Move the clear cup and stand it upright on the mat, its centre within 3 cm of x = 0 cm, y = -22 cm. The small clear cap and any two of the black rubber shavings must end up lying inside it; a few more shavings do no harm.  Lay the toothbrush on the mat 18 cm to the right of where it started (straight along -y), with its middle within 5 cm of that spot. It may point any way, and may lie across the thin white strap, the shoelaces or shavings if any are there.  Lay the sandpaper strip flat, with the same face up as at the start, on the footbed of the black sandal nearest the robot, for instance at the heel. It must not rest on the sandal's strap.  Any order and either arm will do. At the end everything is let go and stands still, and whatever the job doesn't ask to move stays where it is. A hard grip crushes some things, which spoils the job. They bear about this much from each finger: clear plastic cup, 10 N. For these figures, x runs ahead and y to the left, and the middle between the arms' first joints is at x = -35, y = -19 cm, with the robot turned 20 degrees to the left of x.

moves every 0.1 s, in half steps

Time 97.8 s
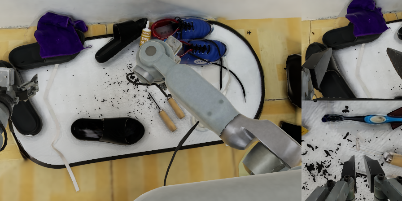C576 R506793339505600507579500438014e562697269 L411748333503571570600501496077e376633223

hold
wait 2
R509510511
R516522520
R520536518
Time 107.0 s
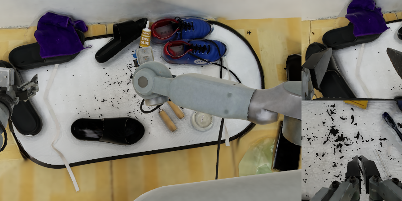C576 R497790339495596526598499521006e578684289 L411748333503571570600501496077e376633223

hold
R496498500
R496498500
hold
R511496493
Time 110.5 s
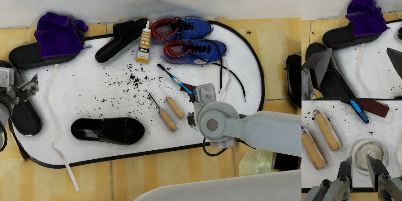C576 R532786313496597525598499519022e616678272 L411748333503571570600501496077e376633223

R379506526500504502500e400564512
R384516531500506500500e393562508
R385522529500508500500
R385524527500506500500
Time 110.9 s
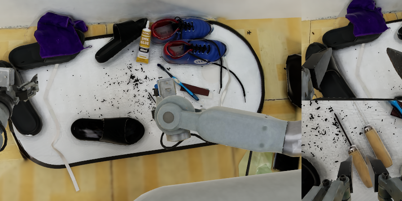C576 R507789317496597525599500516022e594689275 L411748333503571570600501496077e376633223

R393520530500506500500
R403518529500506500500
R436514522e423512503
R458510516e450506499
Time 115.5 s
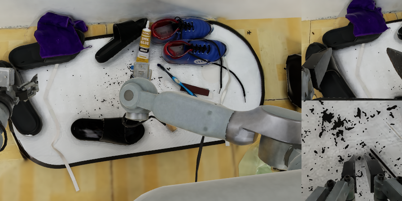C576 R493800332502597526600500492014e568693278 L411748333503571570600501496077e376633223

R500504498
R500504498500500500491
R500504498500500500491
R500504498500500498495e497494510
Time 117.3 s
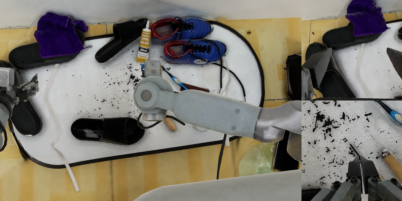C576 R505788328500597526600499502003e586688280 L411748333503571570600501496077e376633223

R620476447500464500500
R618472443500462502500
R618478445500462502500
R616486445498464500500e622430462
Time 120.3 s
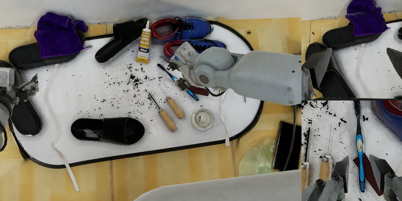C576 R523789341481597518569500572032e605665296 L411748333503571570600501496077e376633223

R499502508e488486517
Re495488512
R502500502
hold
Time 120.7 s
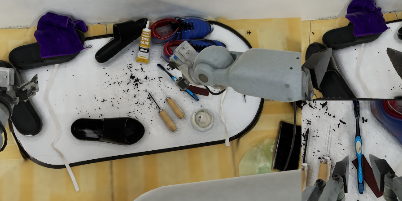C576 R523789342481597518569500573032e604663298 L411748333503571570600501496077e376633223

hold
R497514506
R495530510
R495546508
R497554506e456506518
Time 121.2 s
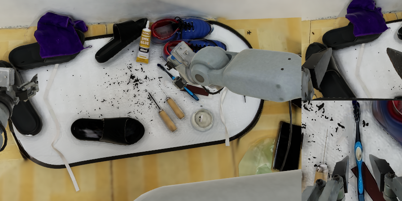C576 R521795343481596518569500573032e600665299 L411748333503571570600501496077e376633223

R500536504e466492523
R507518507
R505510507
R502508500500500500476
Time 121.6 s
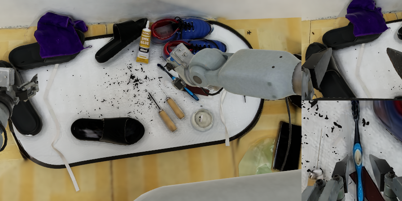C576 R521799344481597518569499573029e595665301 L411748333503571570600501496077e376633223

R500504498500500500476e495494508
R500502498498500500483e495492508
R500500500500500500493
R502500500500500500494
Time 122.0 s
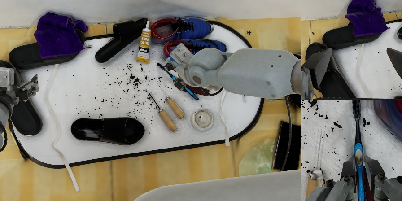C576 R521799344481597518569500573015e595664302 L411748333503571570600501496077e376633223

R500500498500500500494
R499482494
R499466492
R495454493
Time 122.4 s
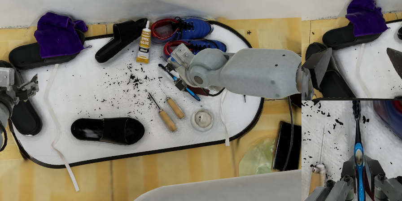C576 R522796343482597518569499572015e597662302 L411748333503571570600501496077e376633223

R492452495e514460517
R492470497e504470517
R498488504
hold
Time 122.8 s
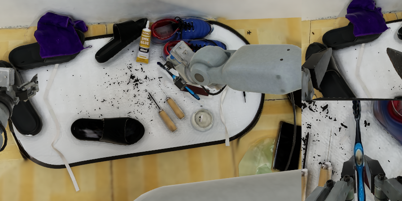C576 R521791343481597518569500573015e599658304 L411748333503571570600501496077e376633223

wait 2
R517498494
R531496489
R573498477
R599496470e570464481
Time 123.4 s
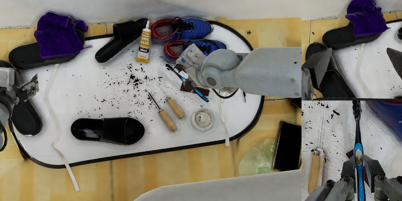C576 R531790340481596518569500572015e606655302 L411748333503571570600501496077e376633223

R624500468e579458474
R625500474
R621504480
R614506483
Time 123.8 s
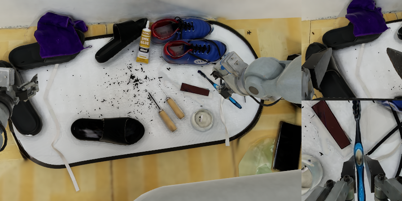C576 R556791335481597518569500573015e620648296 L411748333503571570600501496077e376633223

R571526489
R539546496
R512540497
R510528497e495522493
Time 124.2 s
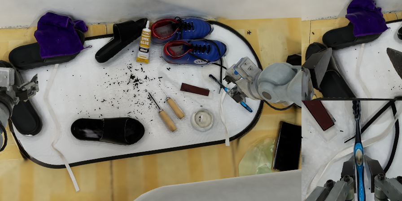C576 R564797334481597518569500573015e622650293 L411748333503571570600501496077e376633223

R502512500500500500514e499514492
R498506500500500500514
R500502504500500500511
hold
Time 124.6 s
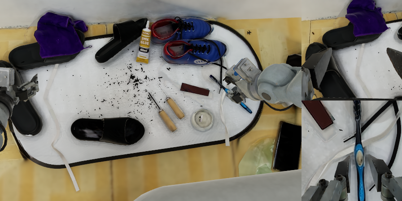C576 R564798334481597518569500573027e622651293 L411748333503571570600501496077e376633223

hold
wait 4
R500484500
R500468500
R483456504504488504500
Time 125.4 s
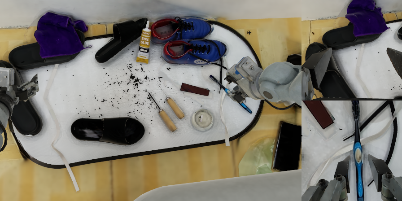C576 R564795334481597518567500574027e623649293 L411748333503571570600501496077e376633223

R465452507505474507500
R431470507507462511513
R402488513509454513513
R394500512507452515509
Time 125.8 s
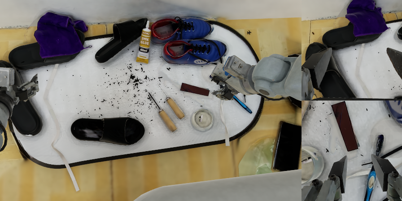C576 R547790335468593515543501590038e619647297 L411748333503571570600501496077e376633223

R406500515507452513500e453522526
R440500516505468509500e468518515
R459500512501484506500
R485502507502492502500
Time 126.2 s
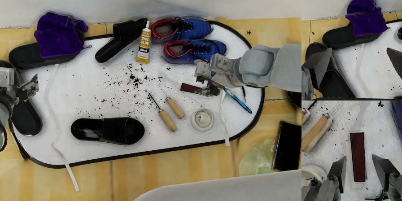C576 R535790337460591509523500597040e613650301 L411748333503571570600501496077e376633223

R498500504
R504500502
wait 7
R496516500
R490532501
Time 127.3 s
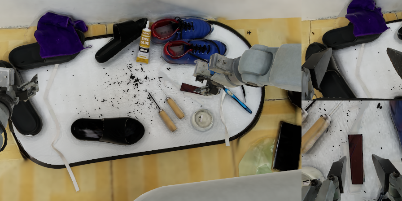C576 R535792338459591510523499597040e611651301 L411748333503571570600501496077e376633223

R488548497498502500500
R488552499
R494536499
R498518500
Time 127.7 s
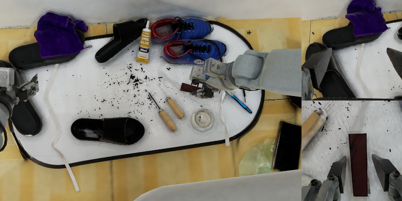C576 R533800338460591510523500597040e606657301 L411748333503571570600501496077e376633223

R498506500e503510492
R496502498e505508492
R496502496500502502476
R500502496500502502476
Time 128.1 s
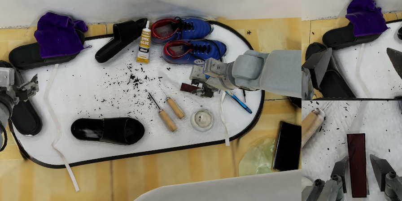C576 R533800338459591510524500597029e606658300 L411748333503571570600501496077e376633223

R498502496500500502483
R498500496498500500492
R498500496498500500492
R498500498500500500492
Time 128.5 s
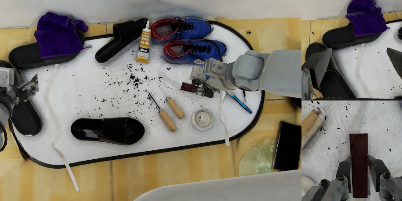C576 R533800338459591510524500597024e607658300 L411748333503571570600501496077e376633223

R498478500
R498454498
R498440504
R496438502
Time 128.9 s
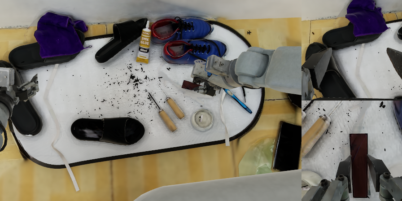C576 R533792338460591510524500597024e611653300 L411748333503571570600501496077e376633223

R494462501
R494486501
hold
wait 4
R484496498
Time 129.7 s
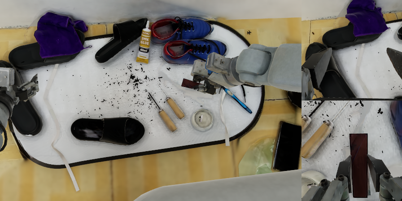C576 R533789338459591510524500597024e612651301 L411748333503571570600501496077e376633223

R466496497
R423492490500496502490
R395490486500492502490
R371486481500490502490
